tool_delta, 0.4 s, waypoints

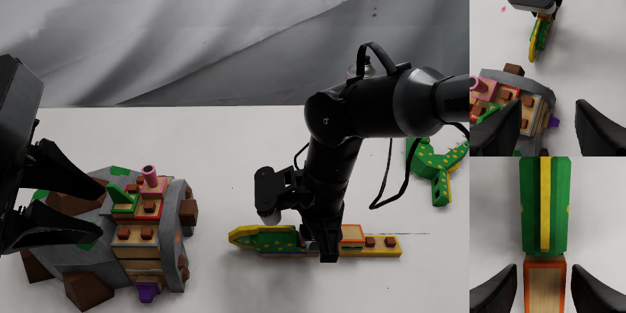R 100 424 276, -1 100 1, 4 -1 100, 43. L -156 237 188, 60 77 22, 22 11 -97, 43. Camera 471, -3 68 73, 100 5 0

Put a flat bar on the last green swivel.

R471522467500500514501 L500500500500500500501
